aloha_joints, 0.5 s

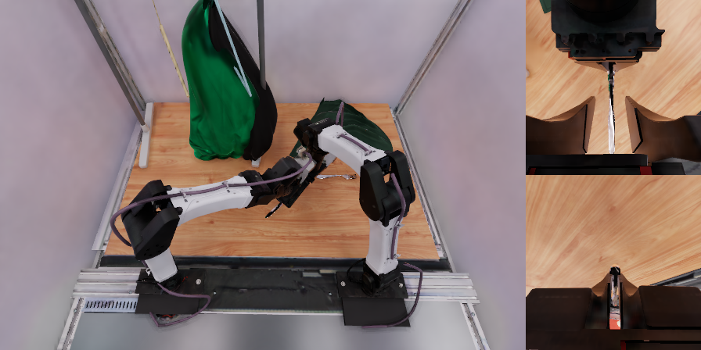R joints 27 117 93 -69 -6 71, 307 -100 75, -9 6 -99, -71 -70 2, 10. L joints -57 101 71 -17 -9 -7, 267 -60 110, 49 -47 -73, -71 -71 -2, 44. Camera -111 12 859, 51 2 -86, 2 -100 -1
[-0.992, 1.770, 1.245, -0.304, -0.162, -0.129, 0.52, 0.463, 2.043, 1.627, -1.204, -0.102, 1.246, 0.12]

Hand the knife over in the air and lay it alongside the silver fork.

[-0.971, 1.670, 1.210, -0.414, -0.146, -0.116, 0.52, 0.462, 2.034, 1.636, -1.212, -0.100, 1.245, 0.00]
